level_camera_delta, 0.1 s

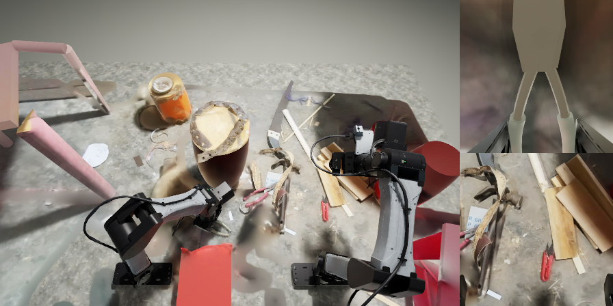R 363 676 369, -2 88 48, 100 1 1, 98. L -75 977 276, -2 100 -2, 44 3 90, 46. Camera 994, 1 86 52, 100 -1 0

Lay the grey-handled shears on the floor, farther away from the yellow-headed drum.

L500466502501499499454
